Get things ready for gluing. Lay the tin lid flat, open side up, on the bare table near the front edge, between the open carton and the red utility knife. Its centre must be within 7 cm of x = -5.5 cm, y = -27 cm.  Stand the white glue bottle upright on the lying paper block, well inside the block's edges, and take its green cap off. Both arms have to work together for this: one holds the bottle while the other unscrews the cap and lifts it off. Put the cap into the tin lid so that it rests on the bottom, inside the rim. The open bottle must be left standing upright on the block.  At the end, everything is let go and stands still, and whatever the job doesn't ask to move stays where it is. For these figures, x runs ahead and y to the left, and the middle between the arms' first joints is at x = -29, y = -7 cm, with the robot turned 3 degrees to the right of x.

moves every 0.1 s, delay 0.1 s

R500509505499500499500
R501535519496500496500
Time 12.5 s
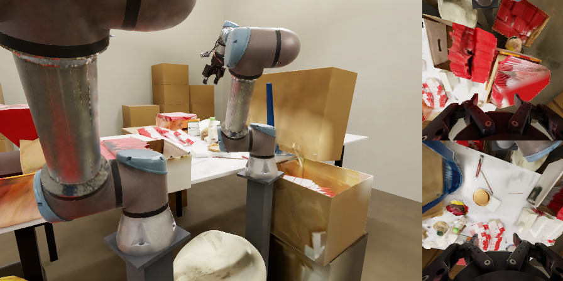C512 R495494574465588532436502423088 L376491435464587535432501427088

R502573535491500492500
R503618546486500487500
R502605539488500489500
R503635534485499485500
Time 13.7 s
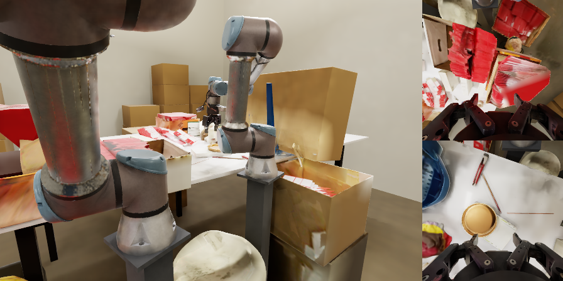C512 R498568586493600505438499421088 L376491435464587535432501427088

R506541487496499494500
R504522493498500497500
R502511497
R501505498
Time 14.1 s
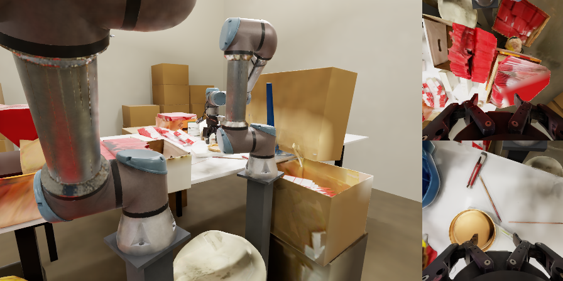C512 R500581582499600500439500421088 L376491435464587535432501427088

R501502499
hold
hold
hold
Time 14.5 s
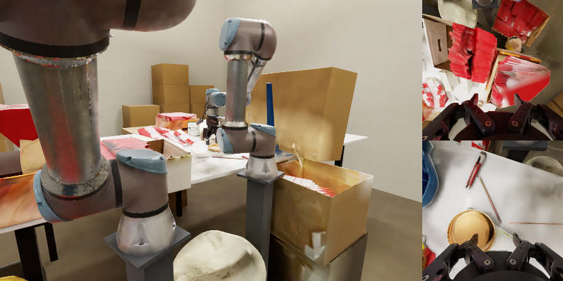C512 R500582581500600500439500421088 L376491435464587535432501427088

hold
R500505501500500500460
R499511501500500500460
R499516501500500500460
R499519501
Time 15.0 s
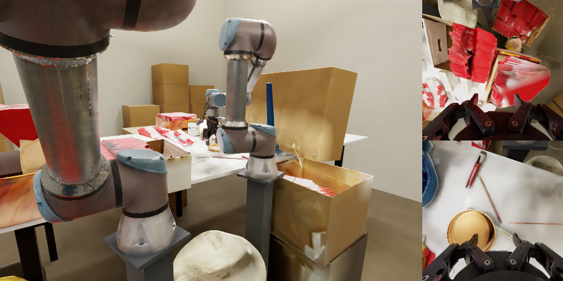C512 R500583582500600500439500421083 L376491435464587535432501427088

R499518501500500500460
R500517500500500500466
R500513500500500500470
R500510500500499500470
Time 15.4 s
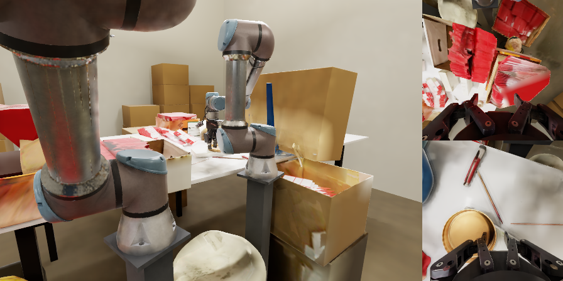C512 R500587582500600500439500421045 L376491435464587535432501427088

R500507500500499500460
R500505500500499500466
R500504500500500500476
R500502500500500500482
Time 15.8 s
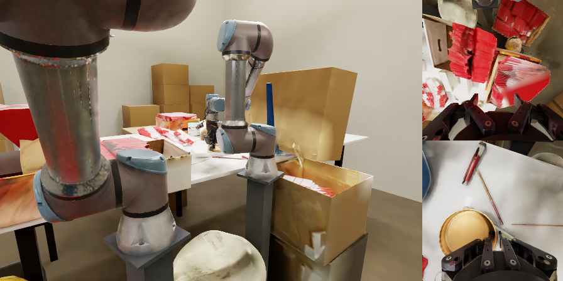C512 R500589582500600500439500421014 L376491435464587535432501427088

R500501500500500500490
R500501500500500500495
R500495499
R500489499
R500483499
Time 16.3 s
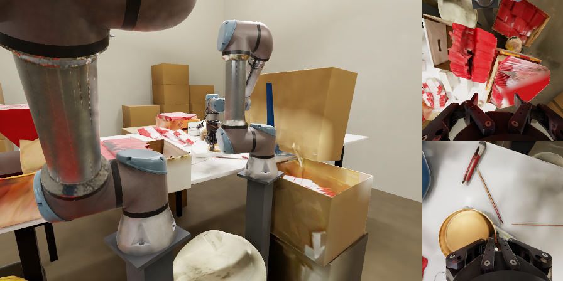C512 R500589582500600500439500421004 L376491435464587535432501427088

R500478500
R499476501
R499477501
R499482501
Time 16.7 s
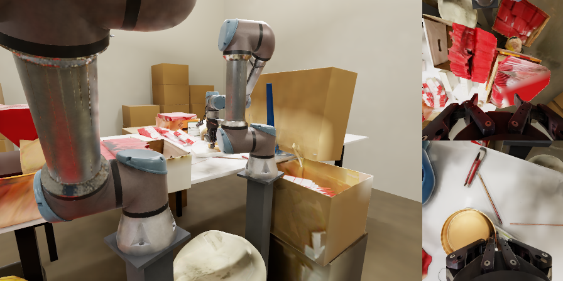C512 R500585581500600500439500421004 L376491435464587535432501427088

R499488501
R500493501
R500496501
R500497501
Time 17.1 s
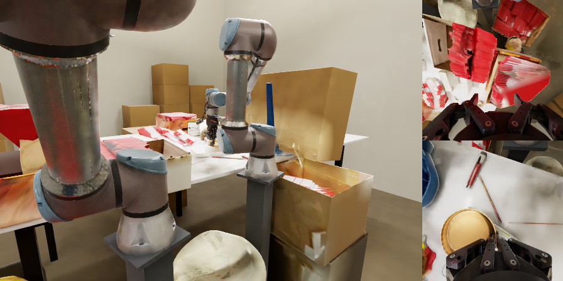C512 R500582582500600500439500421004 L376491435464587535432501427088

R500498501
hold
hold
hold
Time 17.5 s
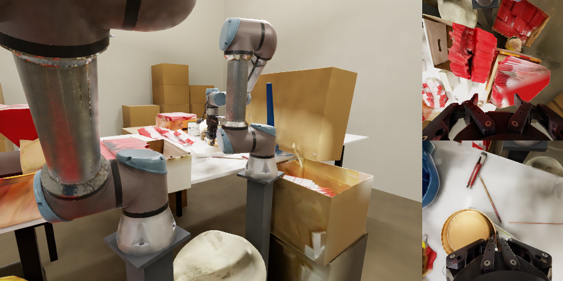C512 R500581582500600500439500421004 L376491435464587535432501427088

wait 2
R496501494
R485501477500497500496
R471501452500494500496
R459503423499490500496
R453505394499486500496
R454507371499484500496
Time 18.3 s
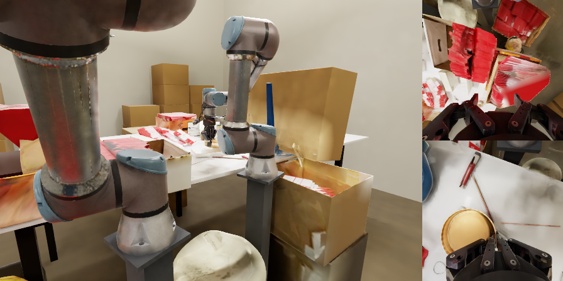C512 R494581572500600500443500418004 L376491435464587535432501427088

R466506393500487500496
R476508384500486500496
R487511380500485500496
R497513374500484500496
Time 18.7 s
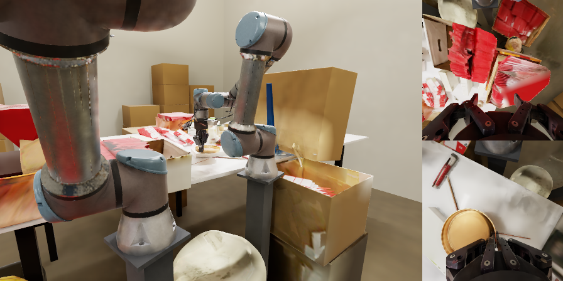C512 R484582545500600500453500412004 L376491435464587535432501427088

R507514377500484499496
R514514392500485499496
R516511418500489499496
R513508447500492500496
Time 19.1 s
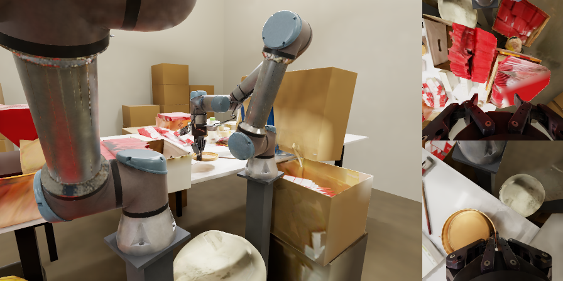C512 R484585516500600500465500406004 L376491435464587535432501427088

R509505469500496500496
R506503484
R503502492
R502502496
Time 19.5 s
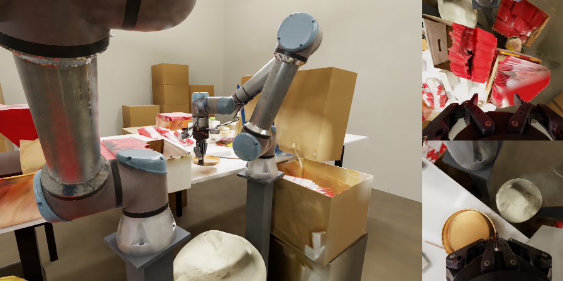C512 R486587506500600500469500405004 L376491435464587535432501427088

R501502498
R501501499
hold
hold
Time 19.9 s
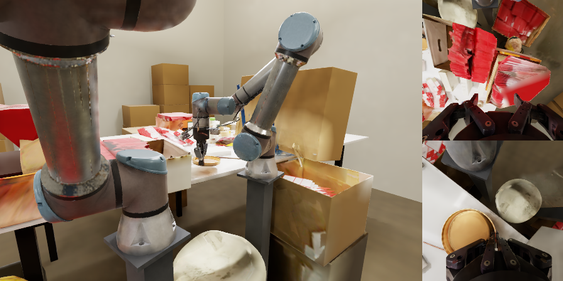C512 R487587506500600500470500405004 L376491435464587535432501427088

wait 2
R500506500
R500512500
R500518500
R500521500
R500522500
R500520500
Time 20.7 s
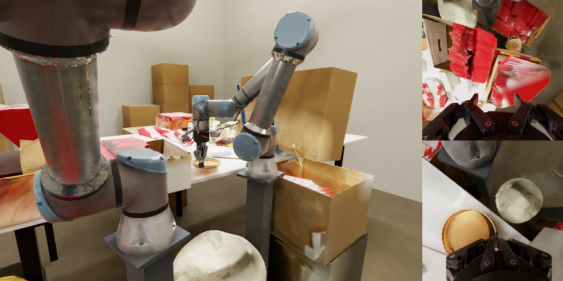C512 R487591506500600500470500405004 L376491435464587535432501427088

R500517500
R500515500
R500512500
R500510500
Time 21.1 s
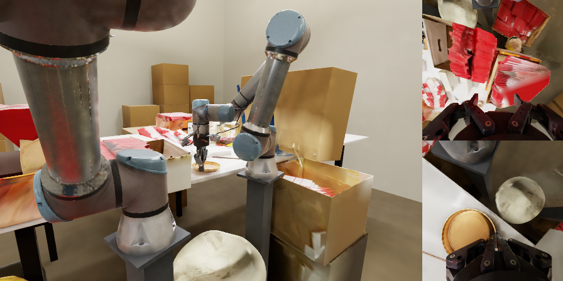C512 R486595506500600500470500405004 L376491435464587535432501427088

R501507500
R501505500
R501502500500500500526
R500501500500500500526
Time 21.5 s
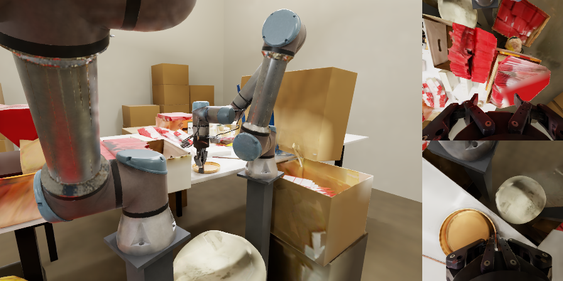C512 R486597506500600500470500405004 L376491435464587535432501427088

R501500499499500499526
R501500499499500499526
R501494499499500499540
R500488500500500500540
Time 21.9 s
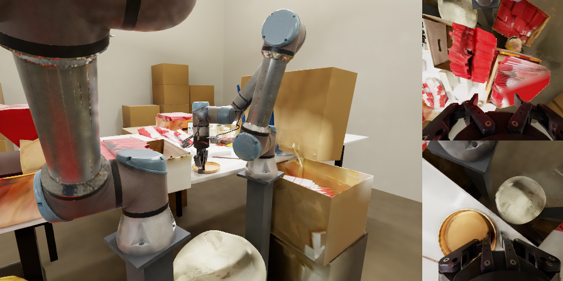C512 R487597506500600500469500405028 L376491435464587535432501427088

R499482501500500500538
R499478501500500500538
R499476501500500500529
R500479500500500500514
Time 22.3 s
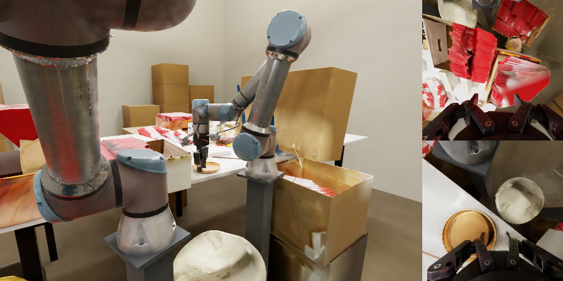C512 R487593506500600500469500405061 L376491435464587535432501427088

R500485500
R500490500
R500494500
R499497500
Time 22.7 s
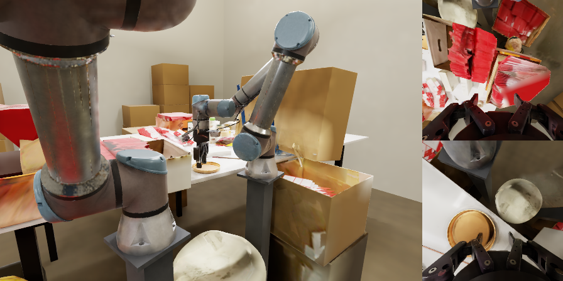C512 R487589505500600500469500405068 L376491435464587535432501427088

R499498500
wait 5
R497498507501502500500
R486490524503508501500
R472479552506517502500
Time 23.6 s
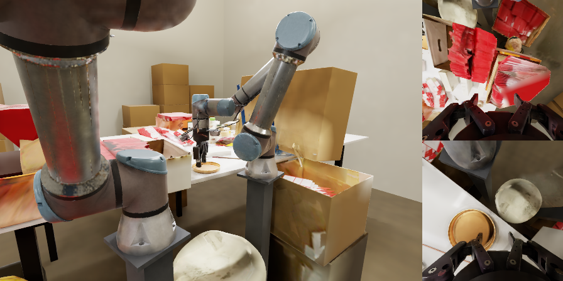C512 R486588506500600500469500405068 L376491435464587535432501427088

R457466587509529503500
R447454625512540504500
R457461608510534503500
R458454637513542504500
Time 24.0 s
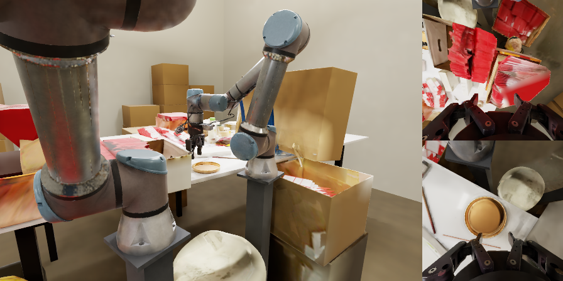C512 R477581523499600506450505413068 L376491435464587535432501427088

R472467604510532503500
R475458638513541505500
R484469607510532504500
R491459645513542505500
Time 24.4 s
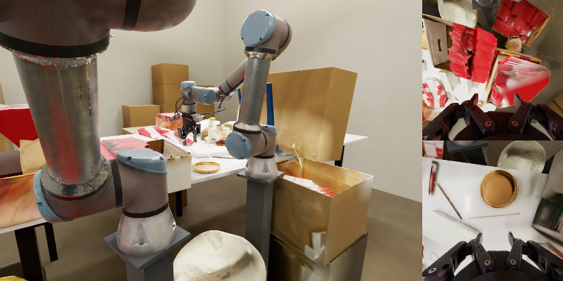C512 R469572553499599516426510434068 L376491435464587535432501427088

R496469614510532504500
R507461650513542505500
R509471617510533504500
R524464649514542505500
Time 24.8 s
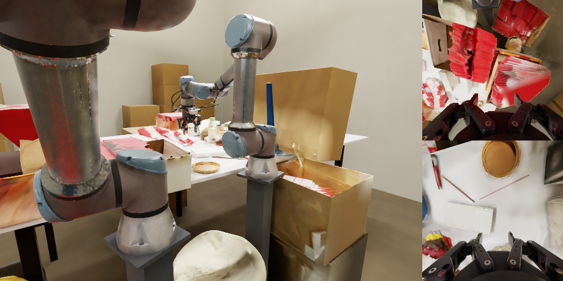C512 R467563583502597525409512460068 L376491435464587535432501427088

R522473615511533504500
R539468642514541505500
R533476608511531504500
R550472629513538505500
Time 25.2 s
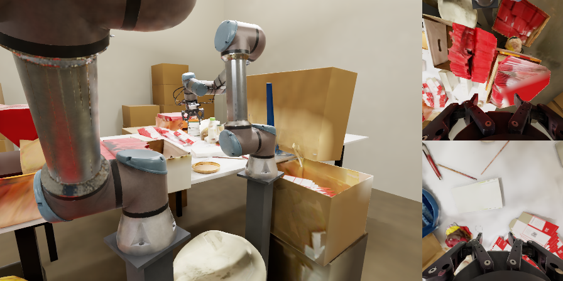C512 R472555615508594534401511492068 L376491435464587535432501427088

R541480597510528504500
R556477611512533504500
R565478612513534504500
R554483589510528503500
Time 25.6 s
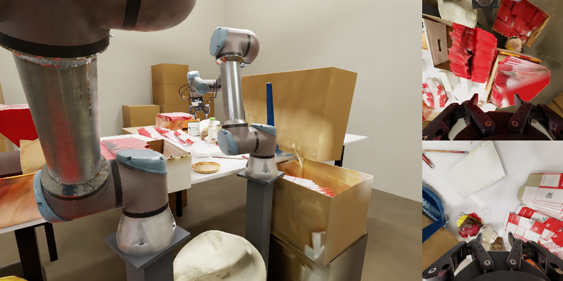C512 R483549642514591540402507520068 L376491435464587535432501427088

R554485581510526503500
R544489561508520502500
R532493542506514502500
R521496526504509501500
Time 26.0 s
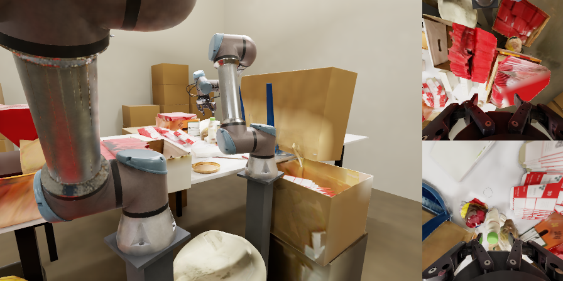C512 R496545662521588543409502541068 L376491435464587535432501427088

R512498514502505501500
R506500507
R503500504
R502501502
